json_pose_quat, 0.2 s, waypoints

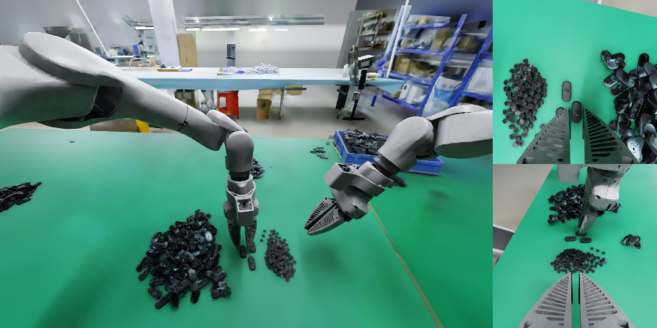R 263 -157 129, -3 54 -84, 100 8 2, 12. L 272 36 39, -18 -3 -98, -18 98 0, 23. Base. Camera -117 23 593, 84 1 -54, 1 -100 0
{"right": {"position": [0.263, -0.157, 0.129], "rotation": [0.203, -0.648, -0.707, -0.199], "gripper": 0.012}, "left": {"position": [0.272, 0.036, 0.039], "rotation": [0.091, 0.088, -0.992, 0.008], "gripper": 0.023}, "base": [0.000, 0.000, 0.000]}

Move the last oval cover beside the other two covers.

{"right": {"position": [0.262, -0.157, 0.129], "gripper": 0.014}, "left": {"position": [0.281, 0.038, 0.070], "rotation": [0.094, 0.086, -0.992, 0.007]}}
